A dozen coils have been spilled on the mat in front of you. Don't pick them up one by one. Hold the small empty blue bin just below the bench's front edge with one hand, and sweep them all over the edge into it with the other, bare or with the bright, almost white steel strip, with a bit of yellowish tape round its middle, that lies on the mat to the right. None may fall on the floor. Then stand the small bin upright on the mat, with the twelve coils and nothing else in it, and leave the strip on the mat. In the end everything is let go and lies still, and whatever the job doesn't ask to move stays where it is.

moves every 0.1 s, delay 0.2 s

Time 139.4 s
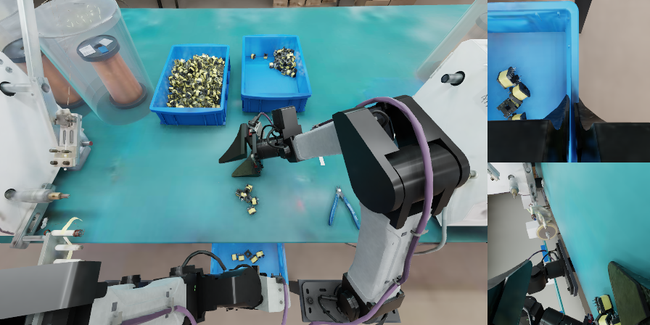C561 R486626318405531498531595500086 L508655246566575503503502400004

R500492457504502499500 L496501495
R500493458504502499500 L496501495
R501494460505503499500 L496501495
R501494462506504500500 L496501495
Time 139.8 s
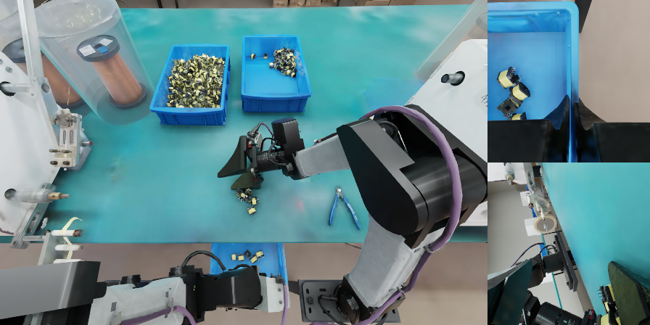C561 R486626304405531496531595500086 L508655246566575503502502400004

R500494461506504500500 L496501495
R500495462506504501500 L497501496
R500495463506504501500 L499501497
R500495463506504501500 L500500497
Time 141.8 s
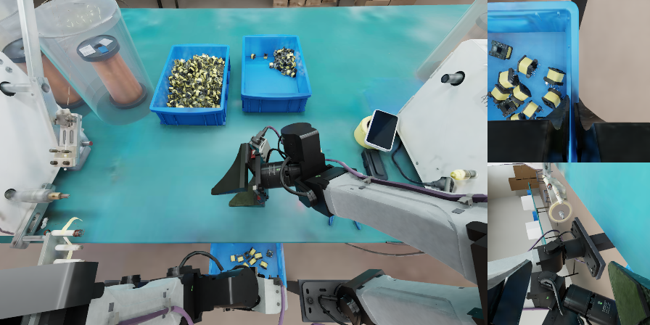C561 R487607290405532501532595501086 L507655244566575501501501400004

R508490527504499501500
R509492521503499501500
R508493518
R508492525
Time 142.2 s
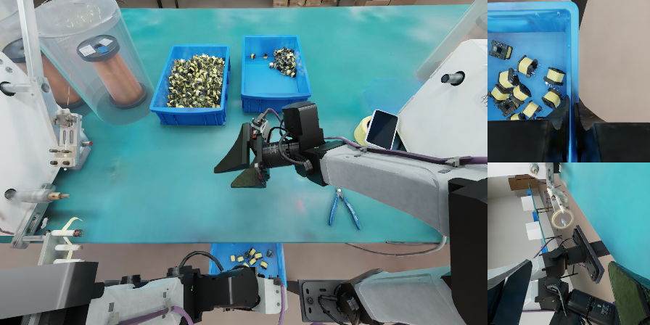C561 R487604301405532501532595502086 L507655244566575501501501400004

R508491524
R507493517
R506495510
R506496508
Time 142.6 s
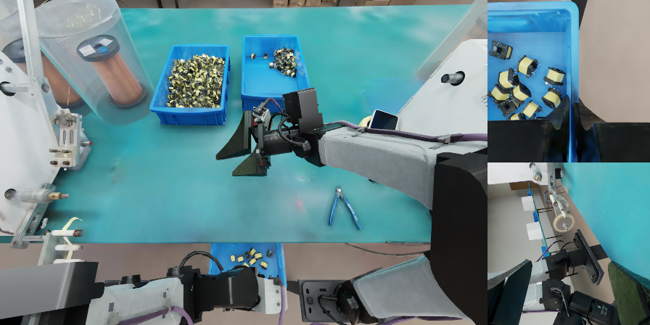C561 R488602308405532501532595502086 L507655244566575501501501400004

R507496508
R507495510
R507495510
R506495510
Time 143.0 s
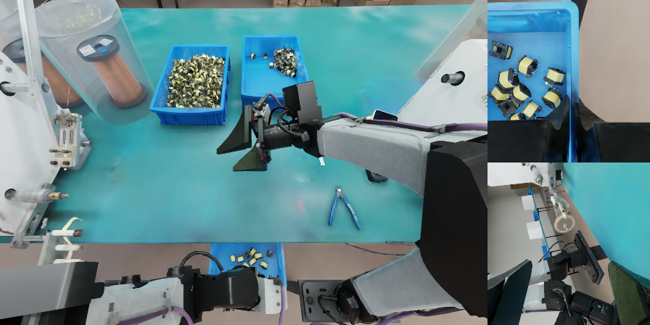C561 R489601312405532500532595501086 L507655244566575501501501400004

R506495509
R506496507
R506496504
R505497502
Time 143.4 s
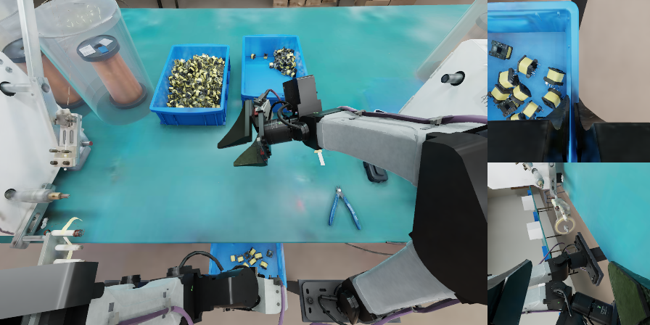C561 R489600314405532500532595501086 L507655244566575501501501400004

R505497502
R505497502
R505497502
R505497502
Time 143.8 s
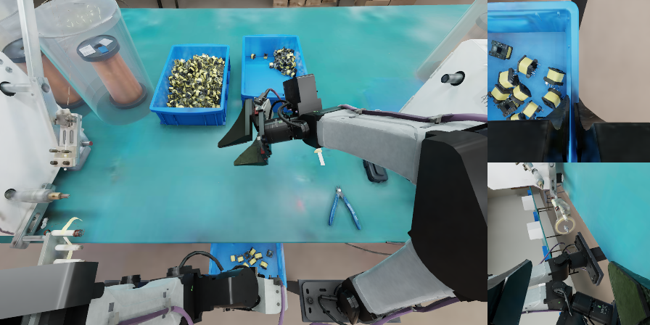C561 R489600314405532500532595501086 L507655244566575501501501400004

R505497502
R505497502
R504497502
R503497501
R501498500
R500498500
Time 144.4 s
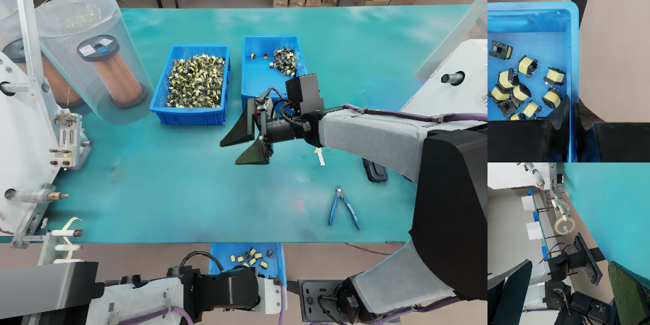C561 R490600315405531501531595503086 L507655244566575501501501400004

R500498500
R500498500
R500498500
R500498500
R500498500
R500498500
hold
hold
R500498500
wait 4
R510493499502501495500 L499500490
R520489499503502491500 L498501480
R532483497505504485500 L496498474
R540481494507505480500 L496495477500496499497
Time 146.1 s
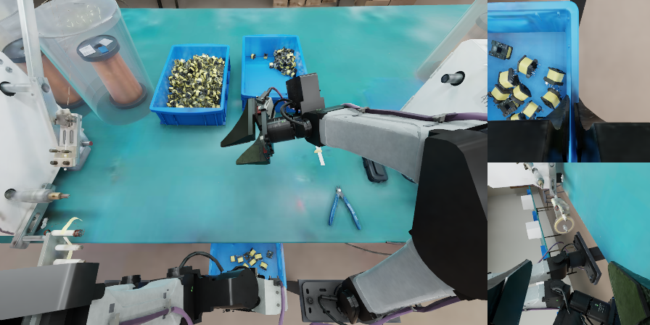C561 R492599315406533500533594503086 L506655241565576499498500400004

R534488491505504481500 L498493488501494499497
R534493489503504480500 L499478498502493499497
R536497487501505479500 L498465505502493500497
R535497488501505479500 L498462507502494500497
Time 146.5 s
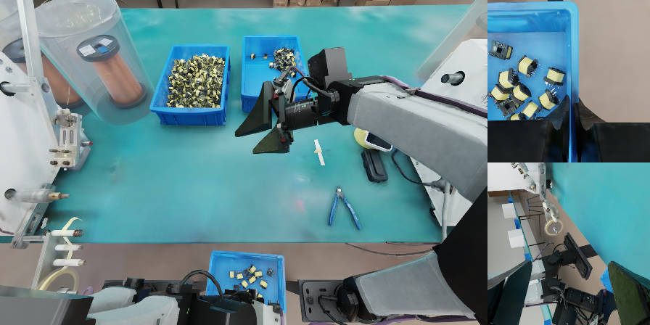C561 R502591316411544509545589511086 L505654233565575496496499400004

R537492489503505479500 L497460506503495502497
R537491488503504479500 L490464506503496506497
R537492488502504479500 L486464506503497508497
R538492488502505479500 L487460508503497506497
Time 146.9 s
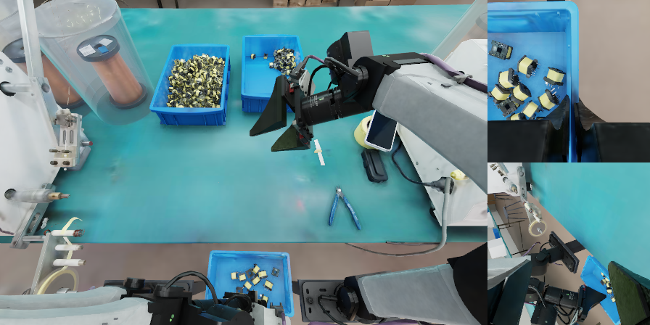C561 R510588316418556514558581511086 L507642233570571497498498400004

R539492487502505478500 L488458510503497506497
R538492487502505479500 L488459511503497506497
R539490487502505479500 L489468524503497505497
R540491487502505478500 L489477537503498504497
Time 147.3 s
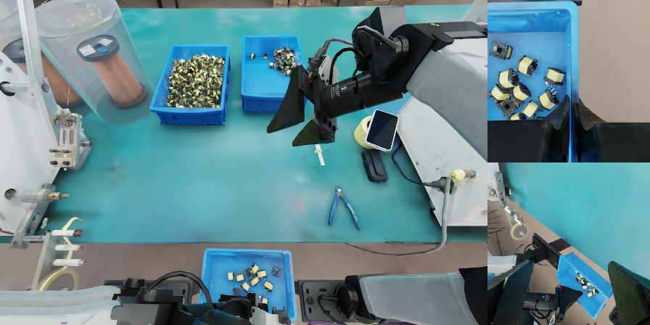C561 R521583315431569522572568513086 L506627233568573498498499400004

R540490488502505478500 L489483544502499504497
R540490487502505479500 L492487541502504502497
R540490487502505479500 L498486537501507500497
R540491486502505479500 L501490537501509499497
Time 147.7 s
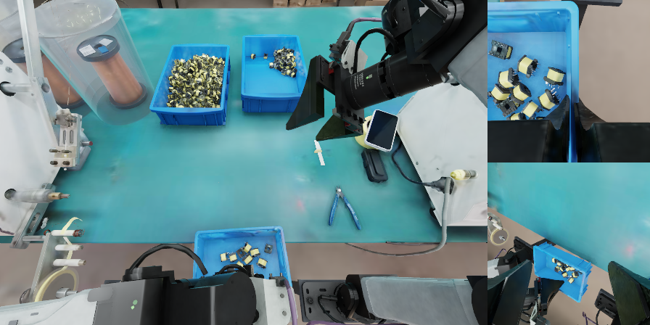C561 R531579314444577529582555512086 L503623248565576505509500400004

R531494487501504483500 L502491524501509499497
R531493488501504483500 L503490525502510498497
R533492489501504482500 L505488529502509497497
R538489490502505480500 L505488540501507497497
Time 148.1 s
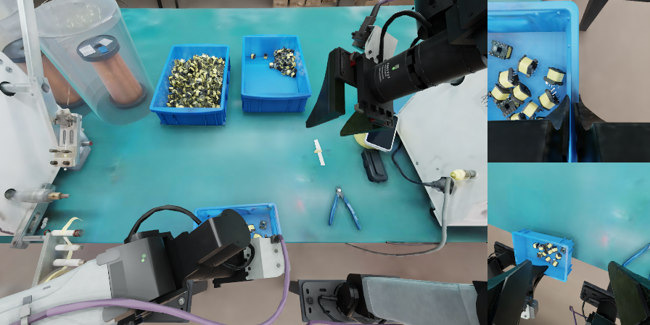C561 R540576313456583534589543511086 L502624258564577504507499400004

R532492490501504483500 L505489530502507497497
R536491488502505481500 L506490528502508496497
R540488487502506480500 L506492529502508496497
R539487488503506480500 L506492530501506496497
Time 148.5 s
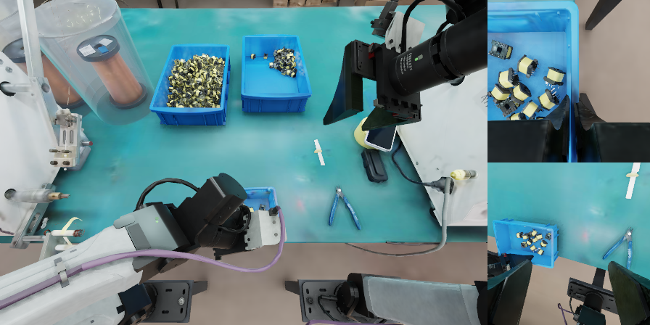C561 R547572313466586538594532510086 L502625269563578503507498400004

R538486489503505481500 L507495522502506496497
R534489488502505482500 L508496512503506495497
R532491489501505483500 L508497508503505495497
R529492490501504484500 L507498508502504495497
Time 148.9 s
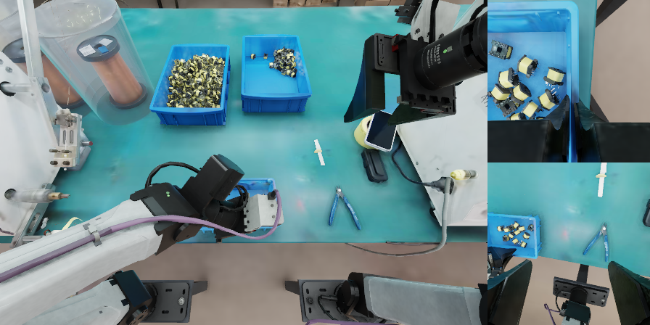C561 R557568312481588544598518507086 L502627277563578501504498400004

R525493490501504486500 L505499506501503496497
R522493491501504488500 L504502504500503497497
R519494491500504490500 L503503502500503497497
R517494492500504491500 L502505501500503498497
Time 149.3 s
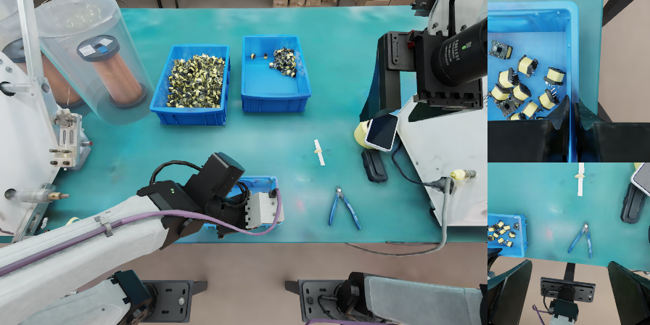C561 R562566311489588546599509506086 L503628279564576501503499400004

R516495492500503491500 L501506501500502498497
R516496492500503491500 L500507501
R515496493500503492500 L499507500
R513496493500503493500 L499506499
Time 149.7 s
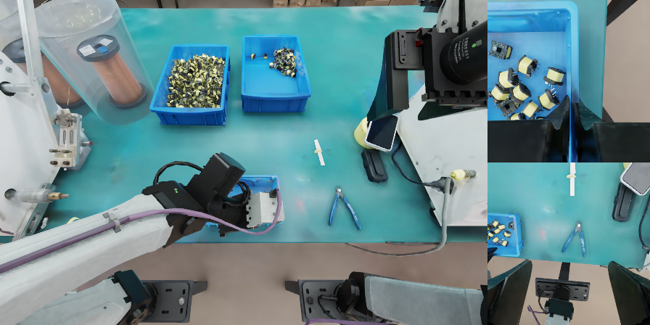C561 R564565311492588547600506505086 L504629280565576502502500400004

R511496493500503493500 L498505498
R510496493500503494500 L498504498
R509497493500503494500 L498504498
R509497493500503494500 L498504498
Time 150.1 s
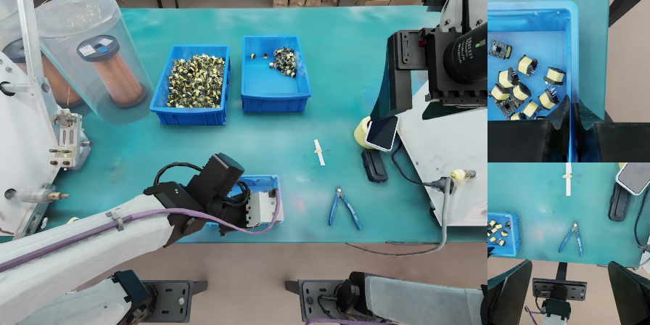C561 R565565311494588547600504505086 L504630280566575502502501400004

R509497493500503494500 L498504498
R509497493500503494500 L498504497
R509497493500503494500 L498504497
R509497493500503494500 L498504498
R507498494499503495500 L498504498
R505500496499502497500 L498504497
R502501498 L498504498
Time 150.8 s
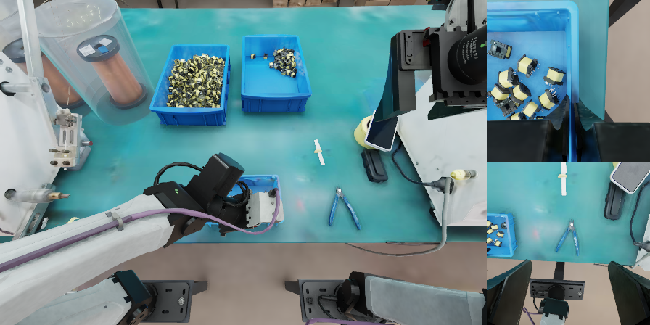C561 R567564310498588548600501504086 L504630280566575502502501400004

L498504497
L498504498
L498504497499501500540
L498504497499502500540
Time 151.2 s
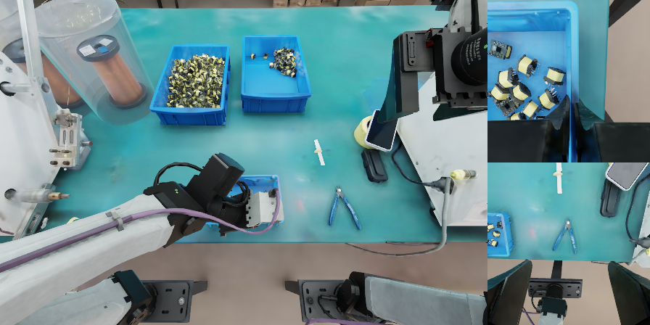C561 R567564309500588547600499503086 L504630280566575502502501400004

L497504497498501501532
L496503496498501501505
L496503496497501501500
L495503496497501502500
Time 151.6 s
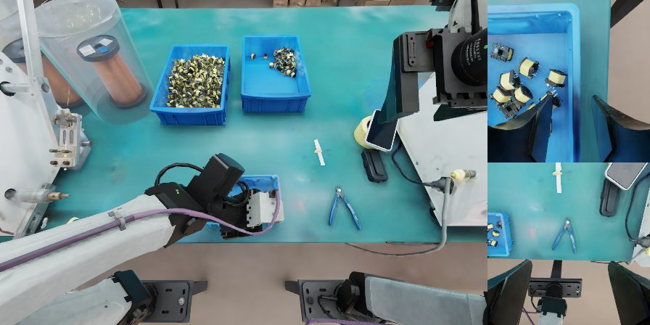C561 R568564309500588547600499503086 L505630281567574502501502400044

L495503495497501502500
L495503495497500502500
L495492495497500502500
L495481495497500502500
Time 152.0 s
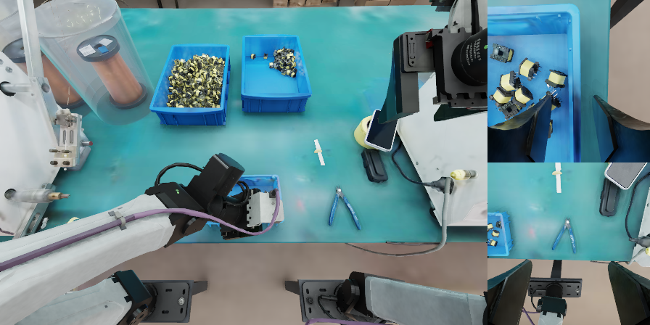C561 R568564309500588547600499502086 L505630281567574502501502400045

L493469495497500502500
L491458496
L479450496
L466449493497500502500
L455451488495501502500
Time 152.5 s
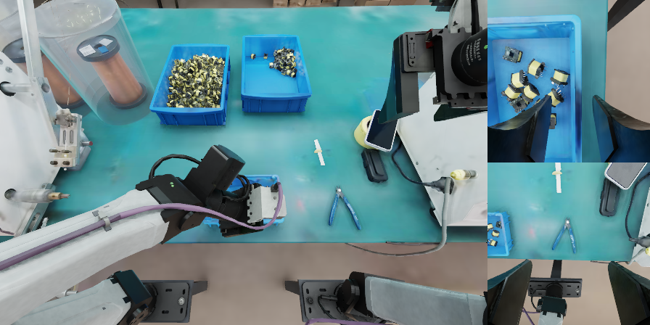C561 R568564309500588547600499502086 L504621283568574504502503400045

L450453483494503503500
L458463479493505503500
L468472475493506502500
L480485473493506502500
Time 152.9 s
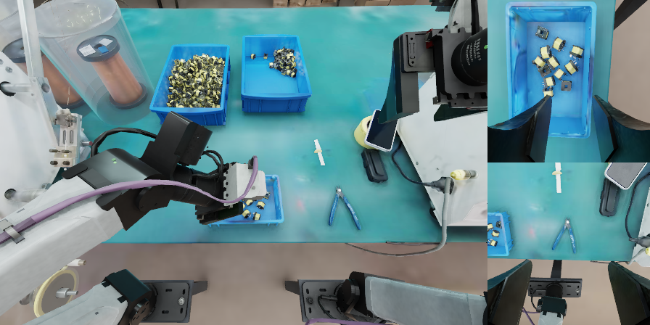C561 R568564309500588547600499502086 L494607286567573508506505400045

L488490476493505501500
L493490480495504500500
L496489484496502499500
L496489487497501499500
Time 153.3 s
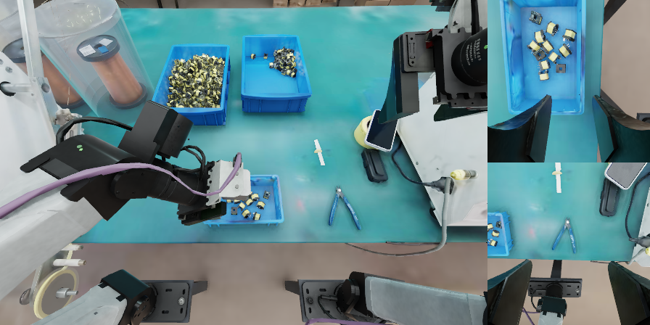C561 R568564309500588547600499502086 L488605283566575503502502400045

L497489488497501499500
L497489488497501499500
L497489488497501499500
L497489488497501499500
L497489488497501499500
L497491489497501499500
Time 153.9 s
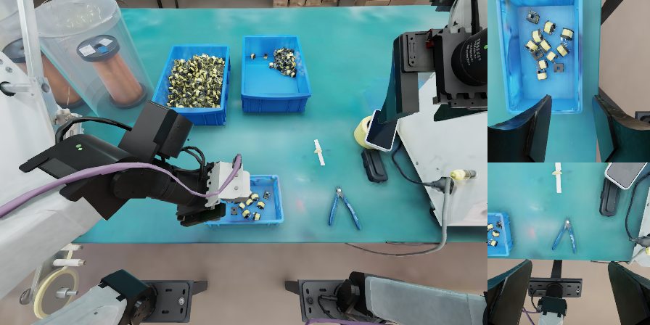C561 R568564309500588547600499502086 L488604283566575502502502400045

L497495490
L497499493
L498501495
L498501496
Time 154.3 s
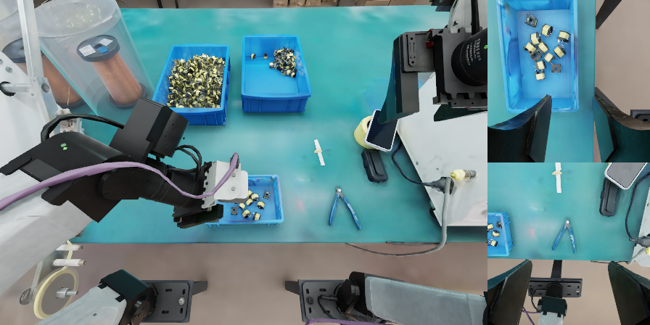C561 R568564309500588547600499502086 L488602281567575501501501400045

L498500497
L499500497
L499500497
L499500497
L499500497
L499500497
L499500497
L499500498
hold
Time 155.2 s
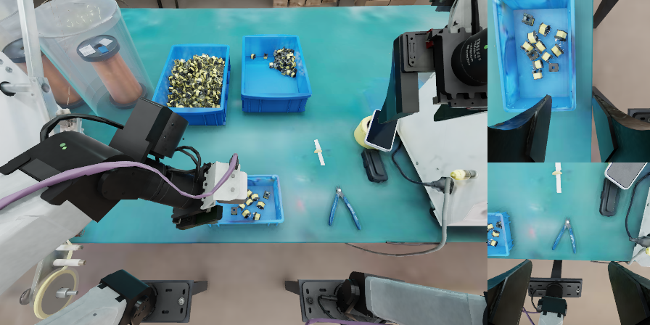C561 R568564309500588547600499502086 L487602280566575500501500400045

hold
hold
hold
hold
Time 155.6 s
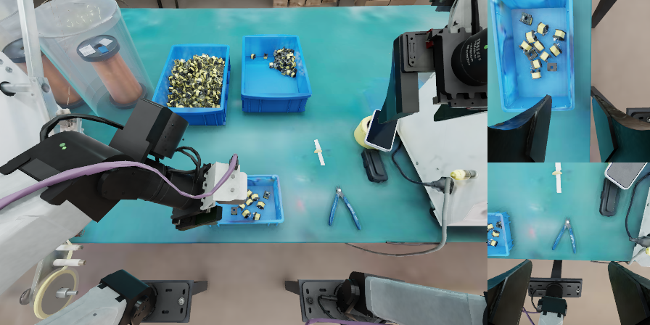C561 R568564309500588547600499502086 L487602280566575500501499400045

hold
hold
hold
hold
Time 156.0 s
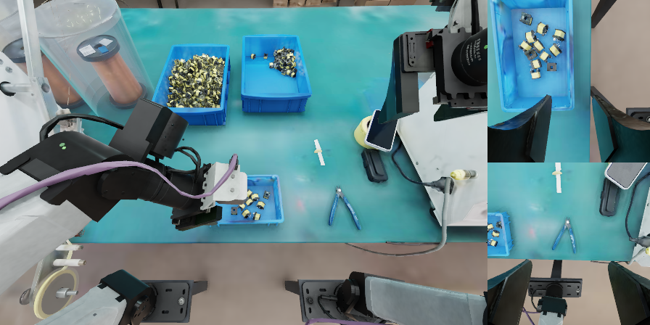C561 R568564309500588547600499502086 L487602280566575500501499400045

hold
hold
hold
hold
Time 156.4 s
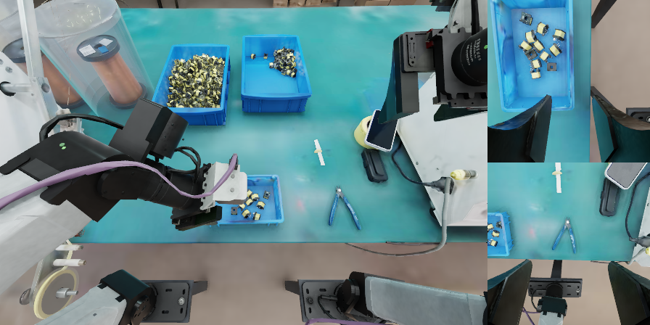C561 R568564309500588547600499502086 L487602280566575500501499400045

hold
hold
hold
hold
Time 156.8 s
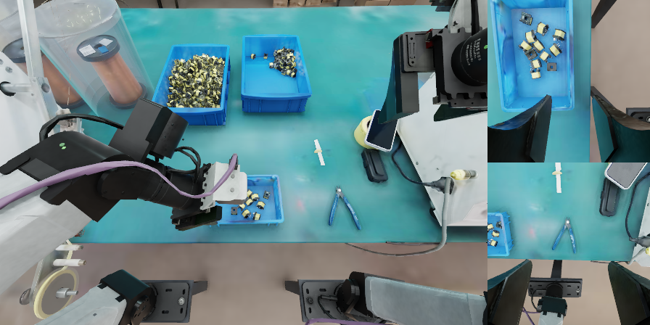C561 R568564309500588547600499502086 L487602280566575500501499400045

done
